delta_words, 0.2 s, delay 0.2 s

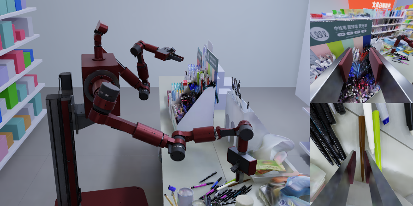R 416 932 1444, 0 100 -1, -46 1 89, 14. L 163 480 2121, 88 24 -40, -41 0 -91, 29. Base. Camera 958, 0 34 94, 100 0 0

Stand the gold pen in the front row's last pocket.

R right 1 down 5 tipaway 0 L right 0 tipaway 0 close 1 B500500500
